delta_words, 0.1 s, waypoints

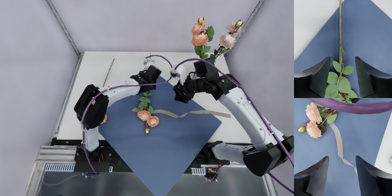R 146 614 364, -61 72 33, 49 0 87, 50. L 0 747 516, 6 68 73, 100 0 -8, 45. Camera 842, -1 87 49, 100 1 0

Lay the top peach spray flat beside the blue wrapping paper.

R right 0 tipaway 0 open 1 L left 60 up 76 near 41 tipnear 1 tipleft 1 open 1
